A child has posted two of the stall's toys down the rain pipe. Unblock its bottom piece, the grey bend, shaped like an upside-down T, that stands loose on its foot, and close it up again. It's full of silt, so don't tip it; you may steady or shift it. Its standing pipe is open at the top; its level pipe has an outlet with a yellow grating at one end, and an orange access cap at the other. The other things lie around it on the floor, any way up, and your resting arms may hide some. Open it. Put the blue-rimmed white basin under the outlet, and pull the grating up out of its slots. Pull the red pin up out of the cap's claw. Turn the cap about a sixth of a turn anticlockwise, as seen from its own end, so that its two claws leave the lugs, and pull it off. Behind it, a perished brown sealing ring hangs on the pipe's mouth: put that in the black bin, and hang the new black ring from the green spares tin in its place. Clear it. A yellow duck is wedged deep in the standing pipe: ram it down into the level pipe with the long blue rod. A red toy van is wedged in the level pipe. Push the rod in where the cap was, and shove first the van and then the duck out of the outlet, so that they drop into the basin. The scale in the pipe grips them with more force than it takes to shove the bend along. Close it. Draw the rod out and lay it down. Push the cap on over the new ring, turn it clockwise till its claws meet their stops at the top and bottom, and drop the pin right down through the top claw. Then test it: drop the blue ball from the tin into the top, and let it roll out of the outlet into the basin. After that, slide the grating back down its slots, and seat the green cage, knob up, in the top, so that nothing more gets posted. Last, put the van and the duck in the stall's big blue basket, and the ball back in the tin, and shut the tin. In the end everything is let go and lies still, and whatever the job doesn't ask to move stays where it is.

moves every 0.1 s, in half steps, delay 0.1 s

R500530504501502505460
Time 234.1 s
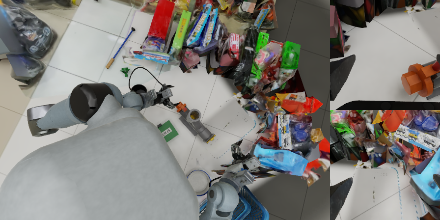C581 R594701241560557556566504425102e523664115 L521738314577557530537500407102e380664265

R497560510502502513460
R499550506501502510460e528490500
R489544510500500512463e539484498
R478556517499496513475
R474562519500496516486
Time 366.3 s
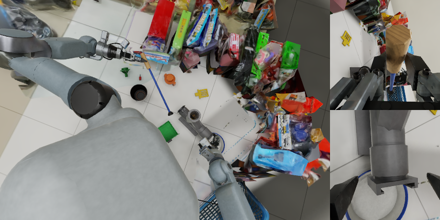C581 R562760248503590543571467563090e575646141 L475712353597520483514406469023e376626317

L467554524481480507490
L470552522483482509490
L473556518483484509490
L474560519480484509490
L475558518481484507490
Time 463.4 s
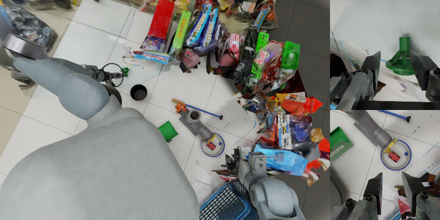C581 R565690230495597524600505499027e557551154 L426783357548581533412546515039e376631316

L490514501499494502500e482524452
L488510512502492501500
L494508513500494500500
L494510506
L495506501e495512481
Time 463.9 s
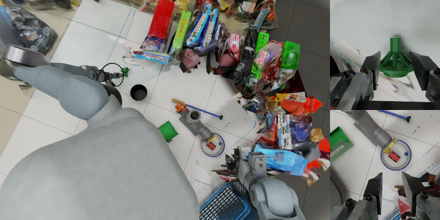C581 R565690230495597524600505499027e557551154 L424786358545582534411545510039e374635310

L497504498e494508482
hold
hold
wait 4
L509514505504494500500
L518526509509488501500
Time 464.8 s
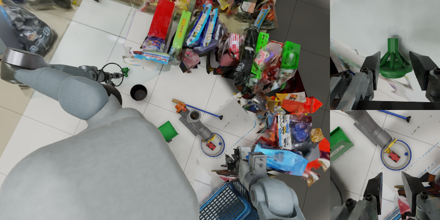C581 R565690230495597524600505499027e557551154 L424787359545582535411544509039e374637307

L516520500506492501500
L513518501503496499500e500532469
L512520507e501536468
L512520512503496499500
L506512513
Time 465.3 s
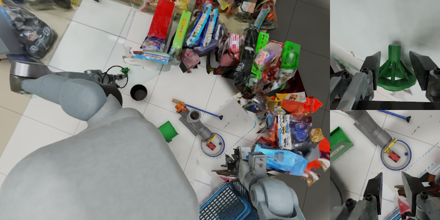C581 R565690230495597524600505499027e557551154 L427792360542581540410544506039e374645301

L508510507
L503512502e502520480
L503514502e503522479
L505512508
L505510510
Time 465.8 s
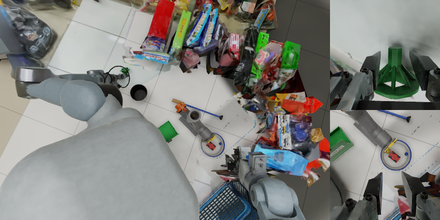C581 R565690230495597524600505499027e557551154 L429795362542581541410544506039e375650298

L505508503
L500506496e501508487
L498506492e499506486
L498506492
L496506491
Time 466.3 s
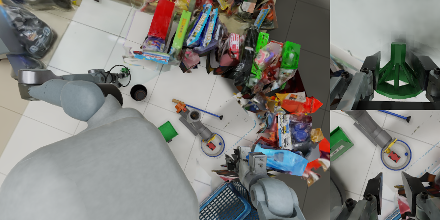C581 R565690230495597524600505499027e557551154 L430795364542580542410544507039e376652297

L496506491
L496506491
L496506491
L496506491
L496506491
L496506491
L496506491
L498506492
L496506491
L496506491499500502461
L498506492499500502461
L500504493498500499472
L500502496498500499482
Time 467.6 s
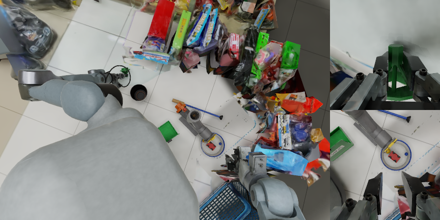C581 R565690230495597524600505499027e557551154 L429796364542580542410543506018e376652297

L500502496500500500482
L500502496499500502482
L500502496
L500502496
L500502496
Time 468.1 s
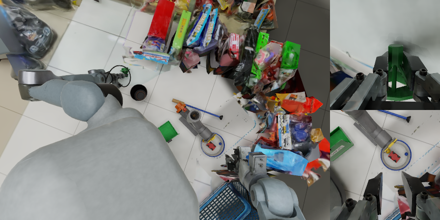C581 R565690230495597524600505499027e557551154 L429796364541581542410543506018e376651297

L500502496
L501474494
L501446494
L523424486491494495490
L545416476484486492490
L576422467477486488490
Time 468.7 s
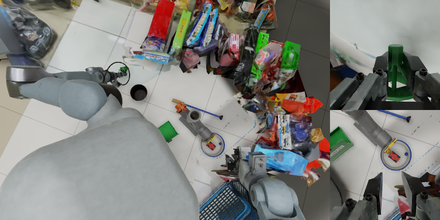C581 R565690230495597524600505499027e557551154 L430786361540583540410544499018e372643297

L599430464472486485490
L595446471473490486490
L582456480478494487490
L570464481478494489490e505488526
L544478489490498494490e504490524
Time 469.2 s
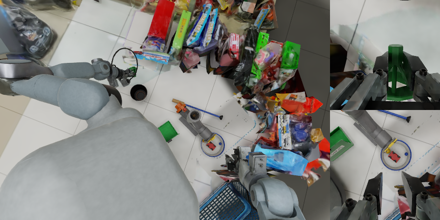C581 R565690230495597524600505499027e557551154 L450772354545586525417550477018e370636299

L543478486488500493490
L552474475477496491490
L564466480478498489490
L565464481478498489490
L564464475477496488490
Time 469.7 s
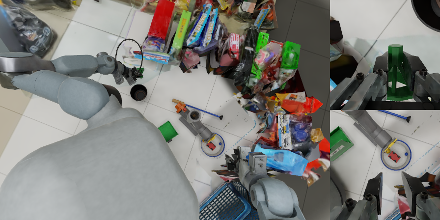C581 R565690230495597524600505499027e557551154 L463766348550586511421551465018e372635305

L559466480481498489490
L564460471475498487490e513494533
L574450463467496485490e515492542
L579442459467496485490
L576442455467496485490
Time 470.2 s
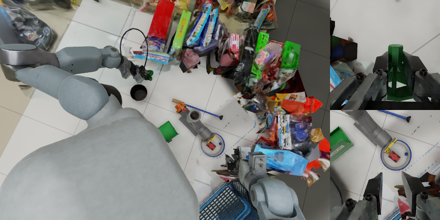C581 R565690230495597524600505499027e557551154 L479754340560580493429549449018e375635311

L578438449468498483490
L575436445468498483490
L572432438466498482490e517486538
L569432432466500482490e519482542
L562436428466500482490
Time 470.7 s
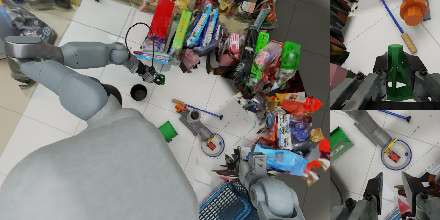C581 R565690230495597524600505499027e557551154 L499737327572564473439540432018e378634318

L559436426465500484490
L558436427466502482490
L558436427467504480490e524506533
L553446432466502482490e526514530
L552450433466502482490
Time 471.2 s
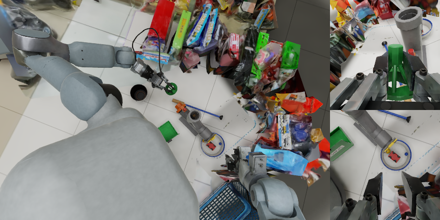C581 R565690230495597524600505499027e557551154 L514719310581540457445527421018e382636324

L549462438467502480490
L547472445469500481490
L531488465479500488490e504578455
L534492462479500485490e506598436
L551492463472496481490
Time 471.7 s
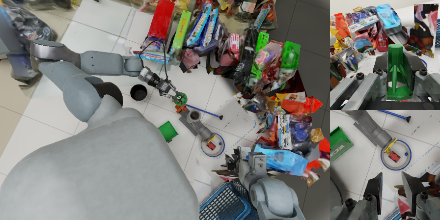C581 R565690230495597524600505499027e557551154 L525710296585515449447515417018e387650321

L536496471479498488490
L533508469483500490490e524578437
L538508464482500487490e532594416
L541508466479496488490
L526506483488498493490
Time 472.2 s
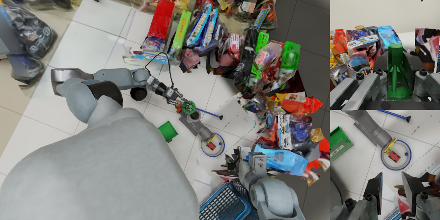C581 R565690230495597524600505499027e557551154 L534710288586494449449506414018e393672305

L519510481491500495490e524544444
L519510481491500495490e527548432
L520508486490498497490
L516508493
L512508491497500498490e522530448
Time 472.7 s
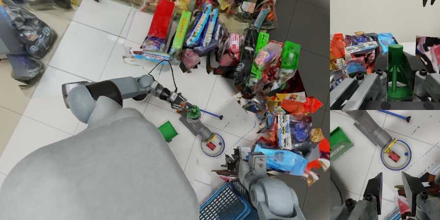C581 R565690230495597524600505499027e557551154 L539712284586486450450502414018e400682294

L510506487495500497490e527534432
L512504496493496496490
L511506497
L510506492496500500490e524520456
L505502491e519516460
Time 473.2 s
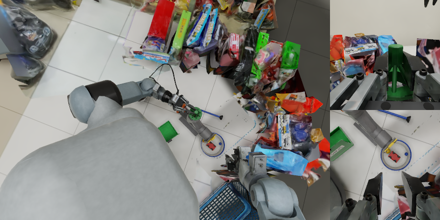C581 R565690230495597524600505499027e557551154 L541713281585483451450500414018e404687285

L503498502
L500500504
hold
hold
L502506501501500503490
L503512499504500505490
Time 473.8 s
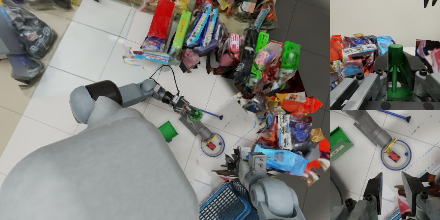C581 R565690230495597524600505499027e557551154 L542713280585482451450498414018e406689280

L502510501
L502506501502500504490e507504481
L503512499501500505490e506504478
L503504499
hold
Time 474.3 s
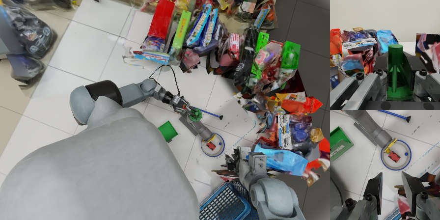C581 R565690230495597524600505499027e557551154 L542716280586487450450498414018e407689278

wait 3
L500504500
L500506500
L500510500
L500512500
L501514498
L501514498
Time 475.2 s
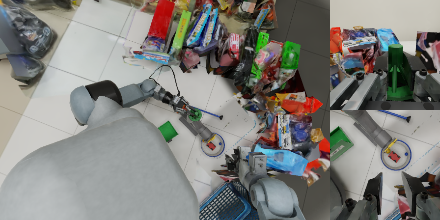C581 R565690230495597524600505499027e557551154 L542718281586487451450498413018e408690278

L500512500
L501504498
hold
hold
hold
R502514501500510500528 L500500500502500501516
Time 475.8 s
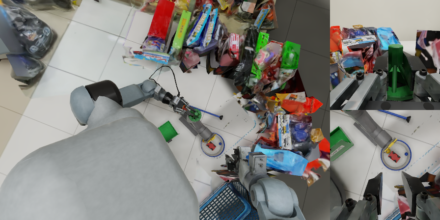C581 R565690230495597524600505499027e558551154 L542720280586487450450498414018e408690278

R504530500499522502528 L500500500502500501516
R500544500497530505519e532506547 L500500500500500500514
R502552501499534506505e537510555 L498502499500500500505
R505556499497534505500 L482504510
R505558499496536507500 L465506519
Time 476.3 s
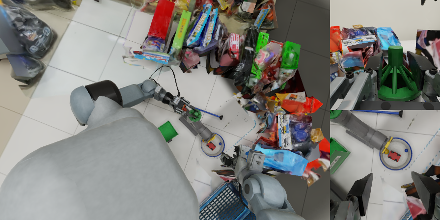C581 R566698231498597524596508475053e564553161 L542720280586487450450499414033e408690278

R503556502497536505500 L456512527
R505556503497536505500 L453512528
R503556502497536505500e549554520 L455510529
R505556503497536505500e546558516 L455510529
R502556504499536506500 L474508517
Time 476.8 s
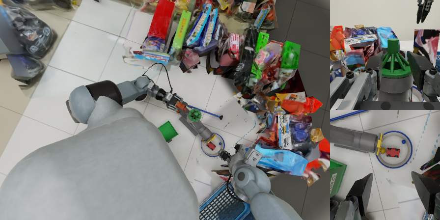C581 R567712232502598521582510443053e576564169 L532721286586487450450499414033e404687281

R505556503499536506500 L490506505
R506556501499536506500
R507556504497536505500
R507556504497538505500e535578493
R507554504497536505500e532588477
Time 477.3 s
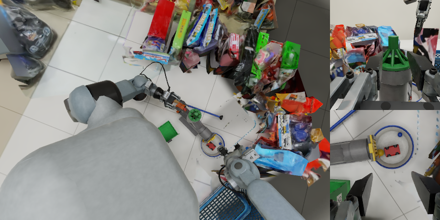C581 R568726234504598518558512419053e585578174 L530722288586487451450499413033e402686282

R504556505499538506500
R506556506499538506500
R506556501499538506500e517590475
R508556502498538503500e513600463
R504556505499538506500
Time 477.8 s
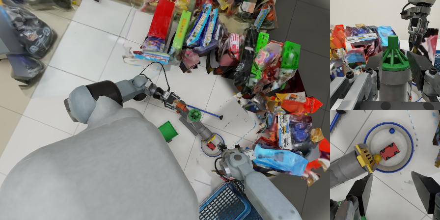C581 R570739236505599514527512404053e590599170 L530722288586487450450499413033e402686282

R503556507499538506500
R510556503498538503500e501586479
R507556504497538505500e492602463
R505556503499540506500
R507556504499538506500
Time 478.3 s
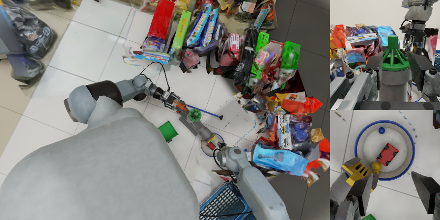C581 R572753238505599510492511401053e591620165 L530722288586487450450499413033e402686282

R507558500499538506500e475596468
R507558500499540506500e471596471
R504558500497540505500
R506554501497538505500
R504534500498524503500e473558486
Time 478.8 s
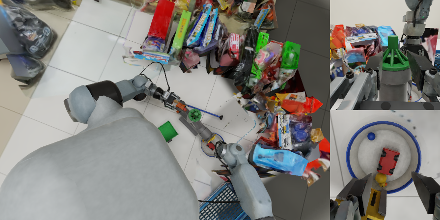C581 R575766239503600507459508409053e585641160 L530722288586487450450499413033e402686282

R504530498499520502500
R503530502501522503500
R504530498498520503500e475546492
R505524499499516502500e473546491
R500516500499510502500
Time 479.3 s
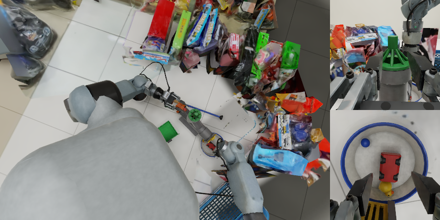C581 R577774240502600505444506418053e580653158 L530722288586487450450499413033e402686282

R500512500499508502500
R503512502499510502500e477532491
R504516498499512502500e471540487
R498518499501512503500
R501516498499510502500
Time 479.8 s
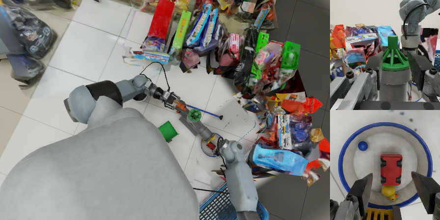C581 R577777240501600505437505423053e575660157 L530722288586487450450499413033e402686282

R503510499500506500500
R501504498e487516494
Re488514493
hold
hold
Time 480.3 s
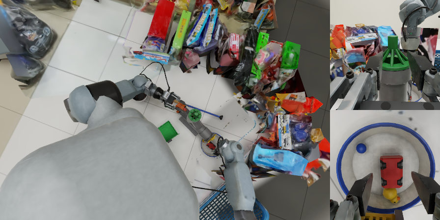C581 R578779240501600505434505425053e573663156 L530722288586487450450499413033e402686282

hold
R498520499
R497536501
R497530501e473536502
R499526497e468538499
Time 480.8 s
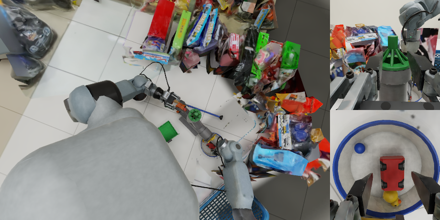C581 R577782240502600505435505424053e571665157 L530722288586487450450499413033e402686282

R496528500
R498526499
R502516501e476526502
R502514501e472528500
R496516500
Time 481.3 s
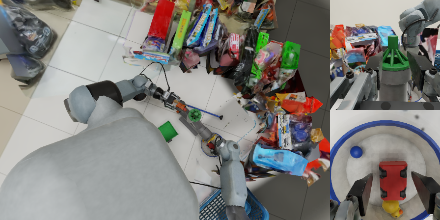C581 R577787240502600505435505424053e566672157 L530722288586487450450499413033e402686282

R498518499
R502516501
R502516501e484518504
R501510498e483516501
R497506498
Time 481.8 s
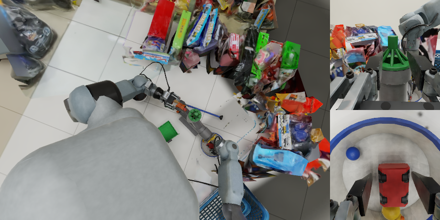C581 R577791240502600505435505425053e562675158 L530722288586487450450499413033e402686282

hold
hold
hold
R502500501500500500460
R502500501500500500460
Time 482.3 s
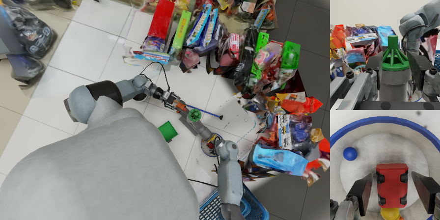C581 R577791240501600505434504425053e561676158 L530722288586487450450499413033e402686282

R500500500500500500460
R500500500500500500464
R500500500500500500463
R499500502500500500463
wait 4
R500478500
R501454498
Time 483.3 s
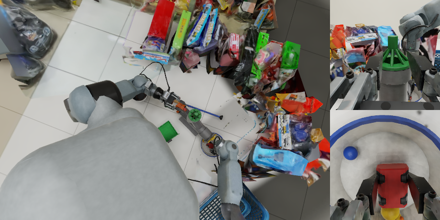C581 R576791240501600505434504425038e562676157 L530722288586487450450499413033e402686282

R509432505501498498490
R514422508502496497490
R525406513506488490490e508474467
R535394512508484486490e509466459
R536388514511482486490
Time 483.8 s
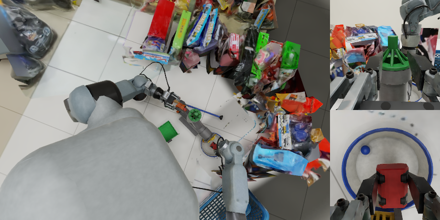C581 R580773240505600505439507421038e565669151 L530722288586487450450499413033e402686282

R538388514511480486490
R541384513510480483490
R541384513510480483490
R538386511509480485490
R540384510509482485490
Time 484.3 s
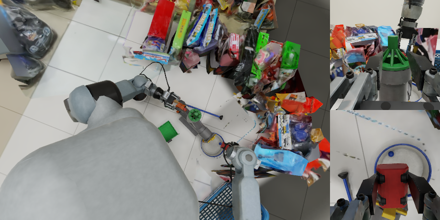C581 R588746241516598515455521413038e568657141 L530722288586487450450499413033e402686282

R539386500509482482490
R539386489507480481490
R535392470504482481490
R536394459503484479490
R533402445502484480490
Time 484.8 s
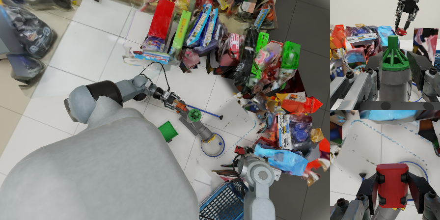C581 R597719236527593523473530409038e567643130 L530722288586487450450499413033e402686282

R528406438501486482490
R524428437500492484490
R515448441500494488490
R508460440500494493490
R506476459
